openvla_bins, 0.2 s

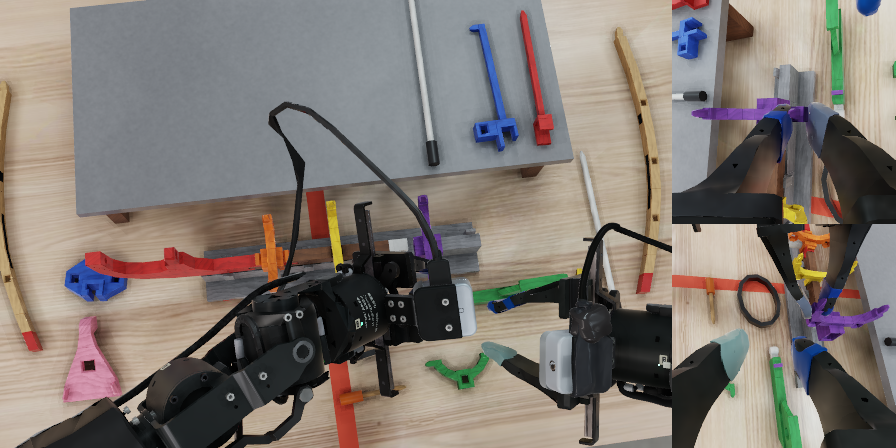R 137 90 676, -82 -4 57, 0 -100 -7, 31. L 89 48 717, 66 -19 73, 14 98 13, 9. Camera 824, 0 -26 -97

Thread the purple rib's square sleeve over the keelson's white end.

130 130 130 116 131 139 79 132 125 140 131 119 131 0
